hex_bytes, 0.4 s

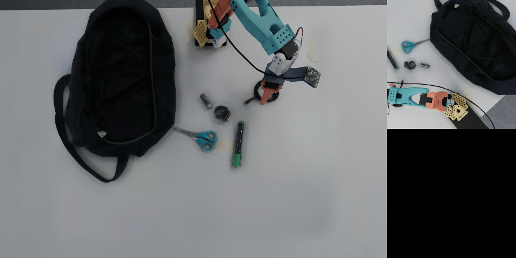R 186 496 195, 9 99 -10, 36 6 93, 47. Camera 532, -4 98 17, 100 4 0

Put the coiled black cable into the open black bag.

7F77F688580B7EB7F397A
